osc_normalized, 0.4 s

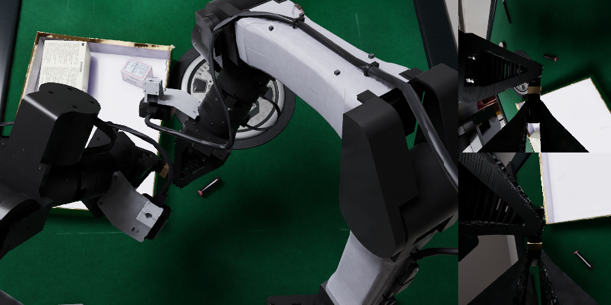R 190 -4 131, -55 46 -70, 70 -21 -68, 15. L 206 41 143, 38 -58 -72, -54 49 -69, 15. Camera 1 2 704, 36 -12 -93, -4 -99 11

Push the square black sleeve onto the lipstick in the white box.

[0.015, 0.024, 0.030, 0.025, -0.010, -0.002, 1.00, -0.032, -0.023, -0.006, -0.020, 0.023, -0.020, 1.00]
